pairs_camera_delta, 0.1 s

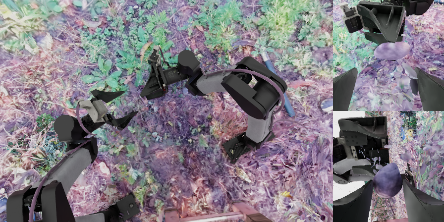R -80 -59 654, -95 32 -2, 6 22 97, 45. L -137 -30 638, 82 -56 10, 57 81 -17, 86. Camera 940, -1 -17 -99

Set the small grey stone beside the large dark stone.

R: position x=-4 y=-3 z=-14 rotation rx=+1.8 ry=-1.9 rz=-0.7 grip=-45 | L: position x=+1 y=-5 z=-2 rotation rx=+0.3 ry=+0.1 rz=-0.5 grip=+1
